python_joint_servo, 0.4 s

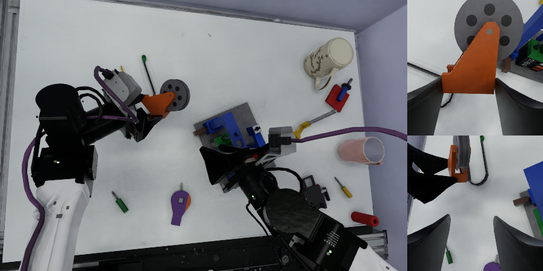R joints 54 93 76 -11 25 48, 324 60 226, 81 40 -43, 15 -84 -52, 52. L joints 3 99 60 10 57 9, 429 190 151, 53 -81 -26, -77 -58 25, 60. Camera 297 199 700, 12 -23 -97, -2 -97 23
right.servo_j([0.943, 1.632, 1.333, -0.193, 0.435, 0.830])
right.gripper.move(0.052)
left.servo_j([0.052, 1.726, 1.050, 0.170, 0.989, 0.160])
left.gripper.move(0.060)

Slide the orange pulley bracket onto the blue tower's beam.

right.servo_j([0.953, 1.651, 1.364, -0.154, 0.479, 0.855])
right.gripper.move(0.053)
left.servo_j([-0.020, 1.654, 0.981, 0.418, 1.149, 0.034])
left.gripper.move(0.020)
